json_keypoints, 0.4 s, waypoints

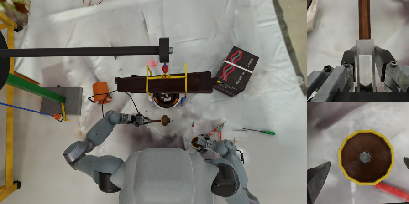R 128 -228 51, 11 40 -91, 97 -26 0, 101. L 278 121 65, -1 -76 -65, -100 1 0, 23. Camera 127 -7 1591, 19 7 -98, 1 -100 -6
{"right": {"points": [114.8, -276.0, 159.7, 69.3, -211.8, 50.7, 186.4, -243.4, 50.6]}, "left": {"points": [278.9, 213.0, 142.6, 256.5, 121.5, 65.3, 299.4, 121.2, 65.1]}}

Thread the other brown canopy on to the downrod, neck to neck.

{"right": {"points": [115.1, -271.6, 151.3, 89.1, -212.7, 42.2, 167.3, -233.7, 42.3]}, "left": {"points": [278.8, 212.7, 142.9, 267.9, 121.2, 65.4, 287.9, 121.1, 65.3]}}
